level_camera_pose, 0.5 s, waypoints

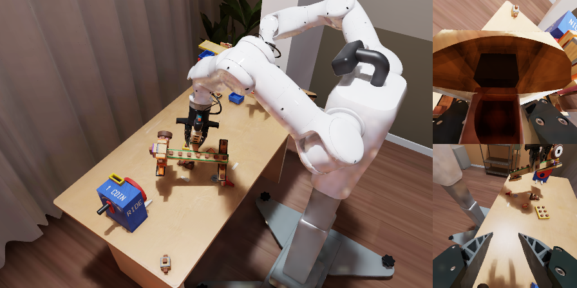R 175 815 1156, -20 73 -66, -96 -1 29, 49. L -82 842 832, -16 95 -25, -98 -17 -2, 31. Camera 1036, 0 71 70, 100 0 0
R544704539480573434404499529049 L479711458484595475402483498031

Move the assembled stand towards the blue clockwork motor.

R544704539480573434404499529050 L477722452468579447410493544000
